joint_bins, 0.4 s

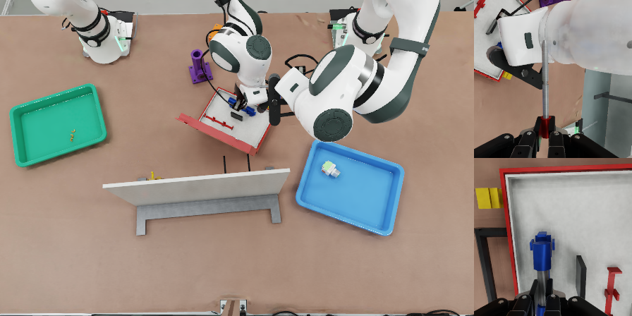R joints 73 37 -12 -96 10 125 -7, 290 36 56, -7 -13 -99, 89 -45 -1, 13. L joints -27 22 -4 -89 -22 73 56, 367 189 300, -71 -4 -70, -70 -5 72, 12. Camera 850 35 1043, -33 -1 -94, 0 100 -1

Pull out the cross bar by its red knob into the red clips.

128 132 128 131 130 132 129 0 128 128 128 128 128 128 128 0
